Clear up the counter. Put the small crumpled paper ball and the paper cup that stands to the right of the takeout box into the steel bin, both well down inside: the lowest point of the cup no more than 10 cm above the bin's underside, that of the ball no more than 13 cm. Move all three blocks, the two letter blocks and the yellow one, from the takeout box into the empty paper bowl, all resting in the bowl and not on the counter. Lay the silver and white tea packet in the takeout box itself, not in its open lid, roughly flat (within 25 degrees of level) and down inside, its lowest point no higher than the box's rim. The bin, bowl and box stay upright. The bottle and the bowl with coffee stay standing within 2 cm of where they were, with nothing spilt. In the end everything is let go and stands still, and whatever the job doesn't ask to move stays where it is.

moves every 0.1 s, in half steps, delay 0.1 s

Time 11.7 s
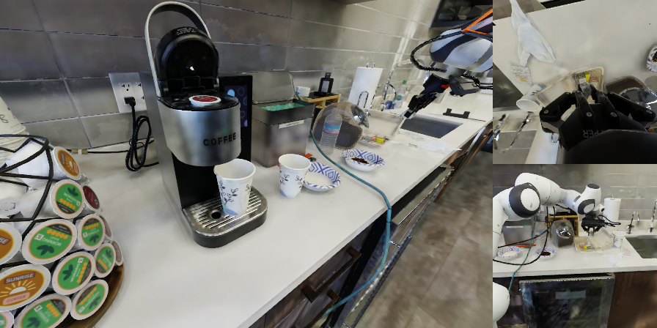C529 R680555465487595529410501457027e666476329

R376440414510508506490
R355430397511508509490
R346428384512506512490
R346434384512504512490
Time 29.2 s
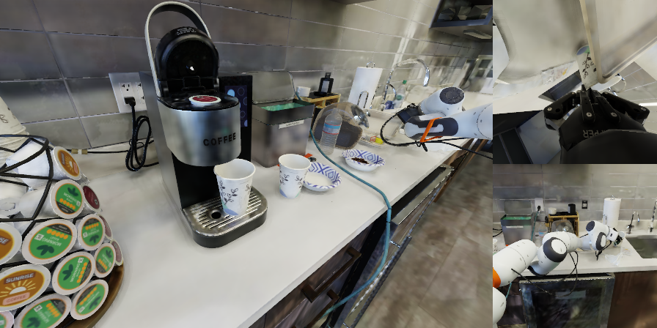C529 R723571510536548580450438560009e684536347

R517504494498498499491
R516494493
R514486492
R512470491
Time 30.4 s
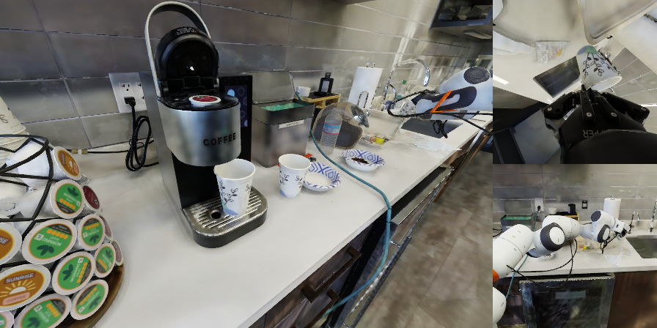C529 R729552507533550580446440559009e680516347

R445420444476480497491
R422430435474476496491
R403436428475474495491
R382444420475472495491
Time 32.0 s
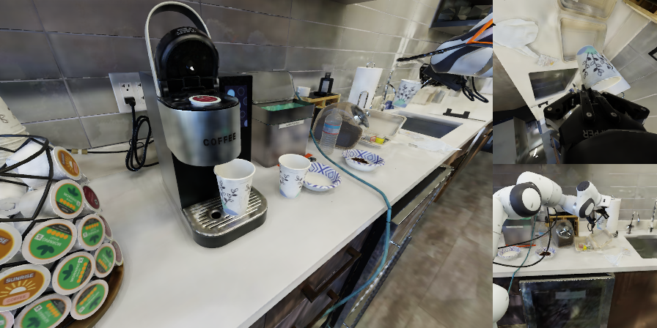C529 R698527488513565575424458550009e669475328

R492494486
R492494486
R492494486
R492494486
R492494486
R496496488
R498500492
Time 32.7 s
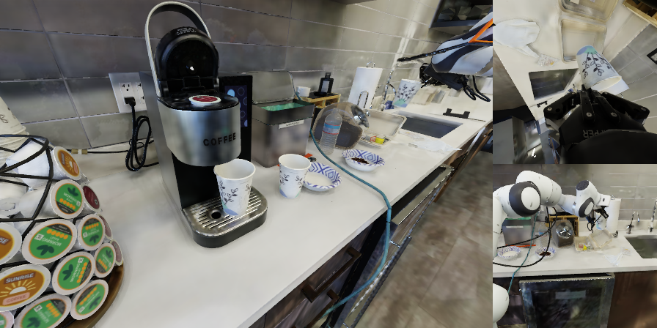C529 R698526487513565575423459549009e669474328

R500502496
R501504498
R501504498
hold
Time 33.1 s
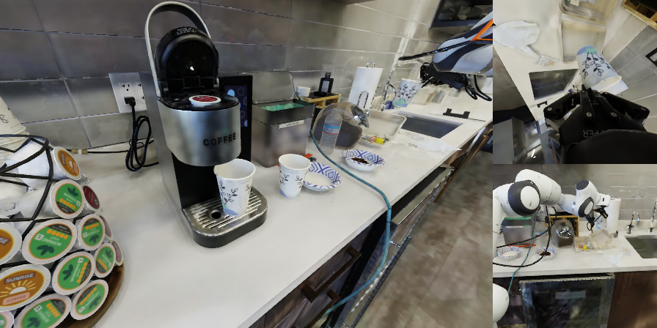C529 R697526486513565575423459549009e669473327

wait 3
R481492489497494498492
R462482477493486496492
R430466458488476493492
R408452440486466489492
R384448426487462487492
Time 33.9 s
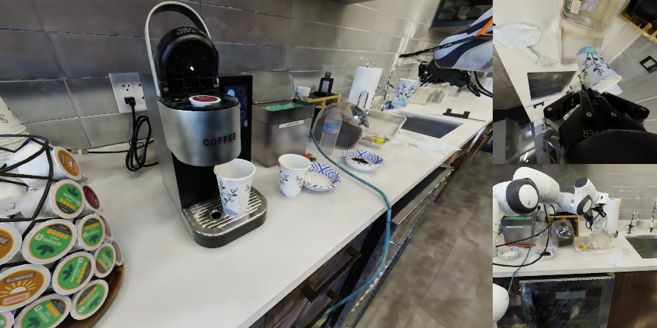C529 R692524484509568573418463545009e669470324

R371450416488458486491
R359460409490458485492
R354468405492456486492
R349474405495456485492
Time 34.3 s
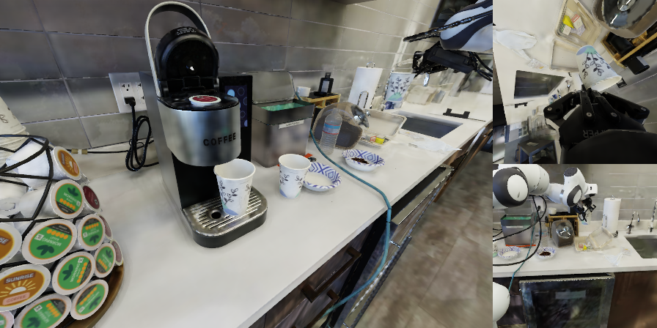C529 R672516474499571570408471528009e668461314

R349476405497456486492
R351476406498458485492
R353476407498458485492
R355476411498458485492
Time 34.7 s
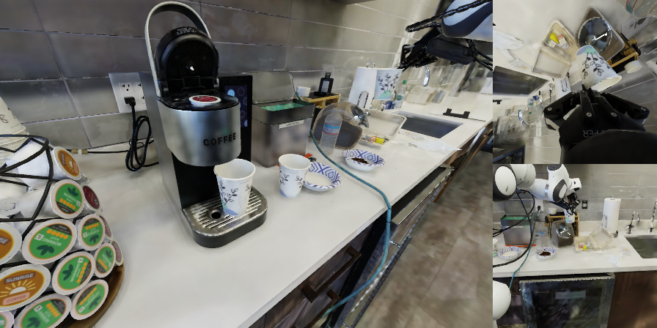C529 R647511461489572568402479506009e667455303

R356476414499458486492
R356476421499460486492
R357480428501462487492
R357484440500464488492
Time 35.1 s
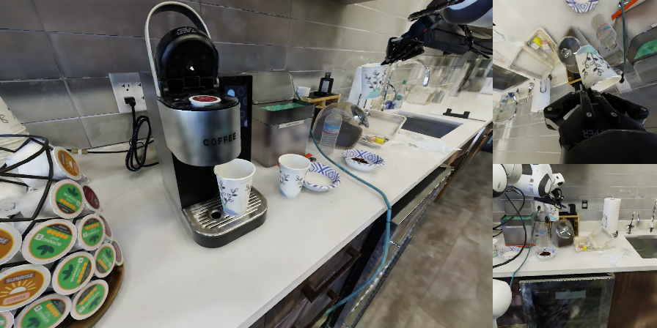C529 R622506448479574564402486484009e666451295

R356488449502466489492
R356494460501470491492
R354496471502472492492
R350498482504474493492
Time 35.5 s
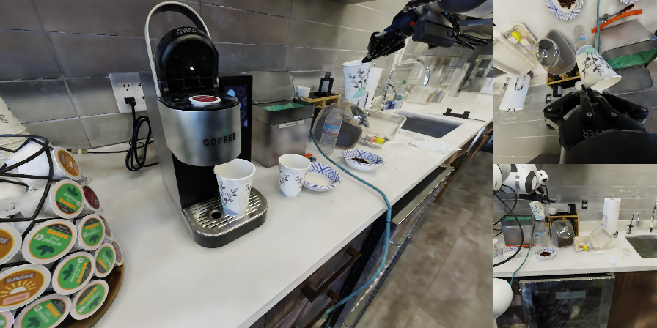C529 R598505436471575559407491465009e664451292

R347500495504476493492
R341506505505476496492
R338508510505476496492
R342510519505478496492
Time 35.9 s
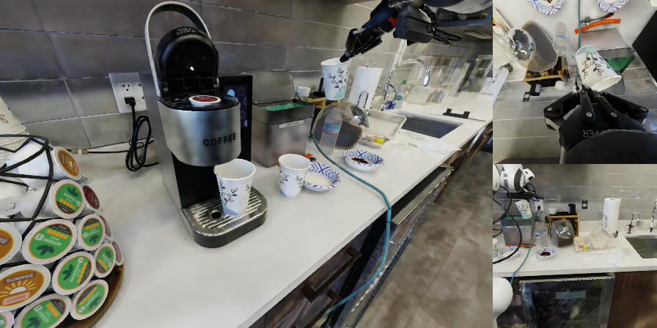C529 R576504429465575555413494452009e660452293

R346508524505482496492
R364508537504488498492
R376508547504492498492
R394508560
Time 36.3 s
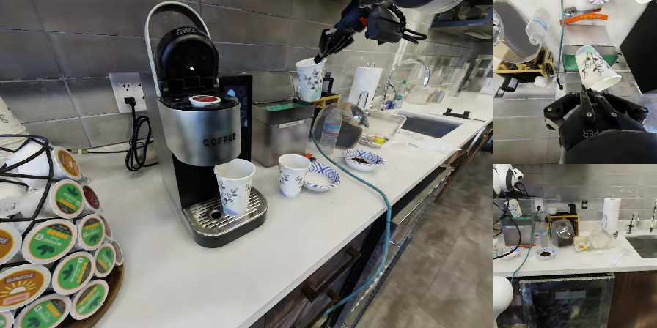C529 R555504426460575552418497442009e652457299

R404508566
R431508561
R453506551501506503492
R471506541501506503492
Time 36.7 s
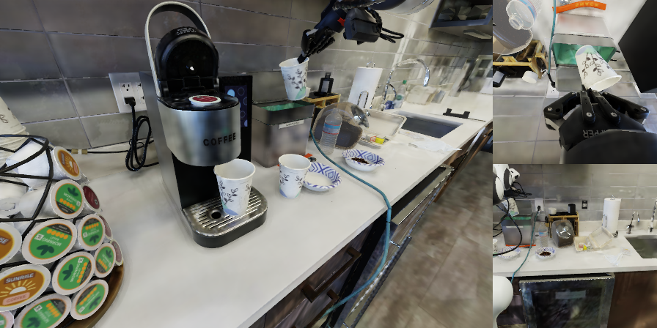C529 R544505430459575552420498440008e645463305

R481504531501506503492
R486504527501506503492
R488506523501506503492
R488508523499506502492
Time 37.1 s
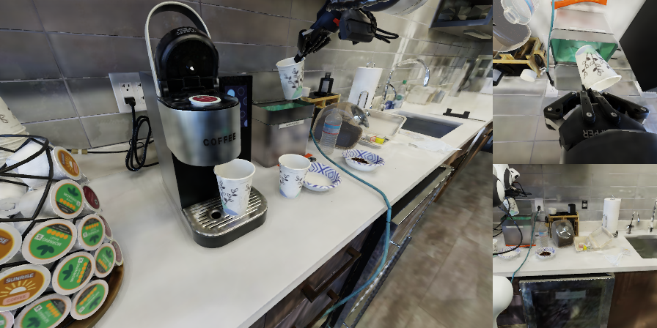C529 R542505431459575552420498440008e643465306

R488510523499506502492
R488510523499506502492
R488510523501506503492
R488510523501506503492
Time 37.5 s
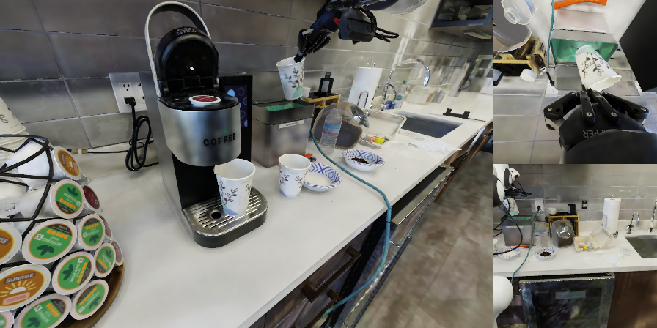C529 R542504431459575552420498440008e643465307

R488510523501506503492
R488510523501506503492
R488510523501506503492
R488510523501506503492
R491508523501506503492
R493504519
R495498513
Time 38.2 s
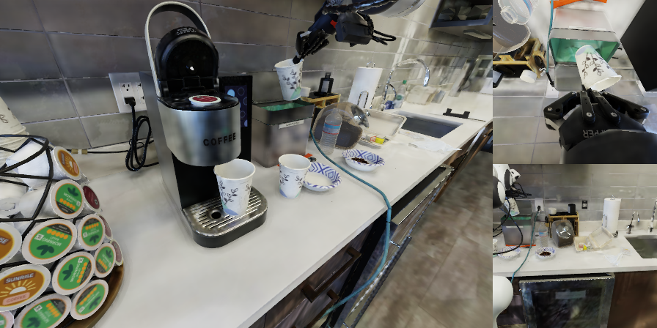C529 R542506433460575552419497441008e642466308

R496494507
R496492502
R499494502
R500496500
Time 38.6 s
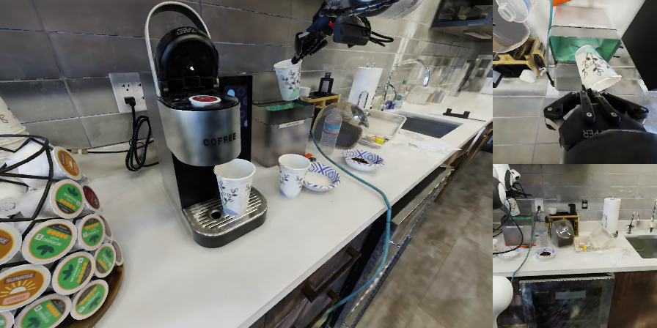C529 R541506434460575553419497442008e641468309

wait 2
R488496504505498499492
R474494508509494496492
R462506512512492496492
R453520516513490494492
R464550518507492492492
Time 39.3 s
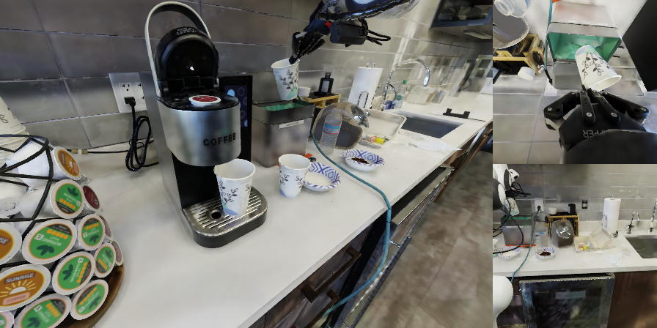C529 R538506434460574554420500440008e639469309

R474572520501492494492
R484586519497494493492
R490590520497494493492
R492588516496496495492
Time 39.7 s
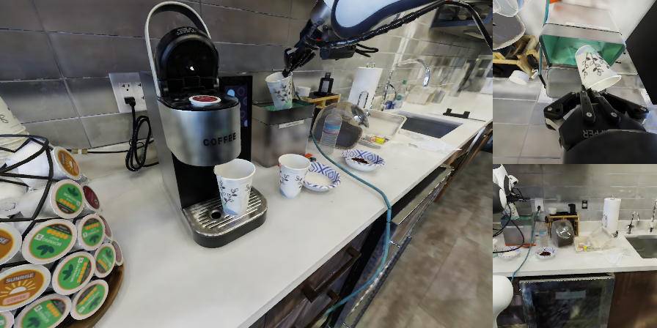C529 R534518435462577552421503439008e636474312

R492586516494496494492
R495582516494496494492
R496578514494494494492
R497576512494494494492
